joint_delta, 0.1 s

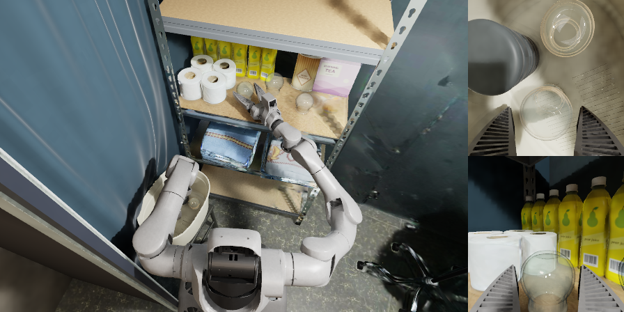R joints -4 -41 -37 -106 62 -28 -10, 762 -2 678, 83 56 -3, 56 -83 0, 97. L joints -40 -10 -160 -80 -142 4 -14, 429 366 59, 0 20 -98, -75 -65 -13, 105. Camera -182 -8 1538, 56 3 -83, 6 -100 1

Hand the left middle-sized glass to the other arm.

R500500500500500500500491 L476495499472503491501501
